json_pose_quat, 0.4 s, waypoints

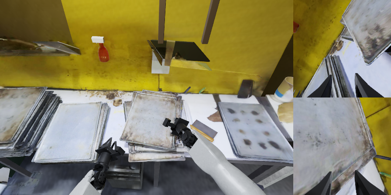R 690 -96 125, 85 21 -48, 52 -45 72, 32. L 560 263 132, 97 -15 -18, -24 -52 -82, 32. Base. Camera 157 60 858, 71 1 -70, -1 -100 -2
{"right": {"position": [0.690, -0.096, 0.125], "rotation": [0.183, 0.708, 0.491, 0.474], "gripper": 0.032}, "left": {"position": [0.560, 0.263, 0.132], "rotation": [0.259, -0.646, 0.417, -0.584], "gripper": 0.032}, "base": [0.000, 0.000, 0.000]}

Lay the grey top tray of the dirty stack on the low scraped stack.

{"right": {"position": [0.727, -0.032, 0.124], "rotation": [0.218, 0.576, 0.645, 0.453]}, "left": {"position": [0.546, 0.256, 0.107], "rotation": [0.319, -0.501, 0.541, -0.596]}}
